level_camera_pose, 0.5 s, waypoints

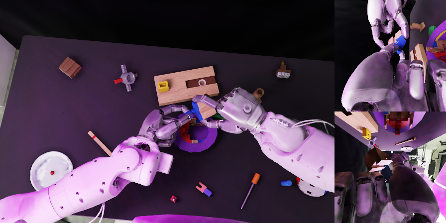R 96 773 210, -67 69 26, 35 60 -72, 53, tips -53 -65 201, -50 -131 201, -24 -78 97, -4 -79 90, 16 -86 80. L 62 778 202, 95 9 31, -25 80 54, 11, tips -40 90 190, -40 109 191, -24 82 99, -5 83 92, 16 87 82. Camera 953, 0 97 26, 100 0 0
R524693303433569526535560428053t500500500i500500500m500500500r500500500l500500500 L515694301595509531475580554011t500500500i500500500m500500500r500500500l500500500

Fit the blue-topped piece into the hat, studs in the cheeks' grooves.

R524693303433569526535560428065t497505500i499496500 L515694301595509531475580554000
